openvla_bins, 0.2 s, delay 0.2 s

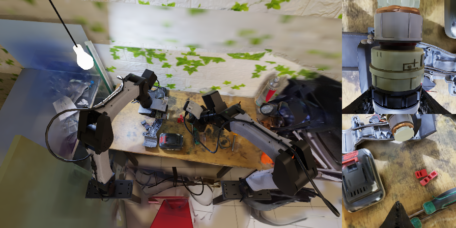R 86 32 857, -58 15 80, 42 -79 45, 0. L -91 -7 925, 22 47 85, -19 88 -44, 42. Camera 906, -2 -49 -87

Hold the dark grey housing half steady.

128 128 128 128 128 128 0 115 146 128 123 127 127 0
